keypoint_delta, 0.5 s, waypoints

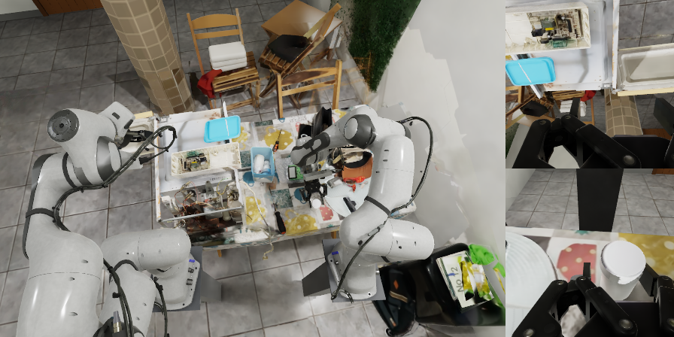R 300 1289 476, 21 53 -82, -97 0 -24, 62. L -400 737 507, 0 87 49, -100 3 -6, 88. Camera 1330, -2 88 47, 100 2 0

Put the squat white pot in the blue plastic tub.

R498499497459506494537507514 L500500500496500500505500500
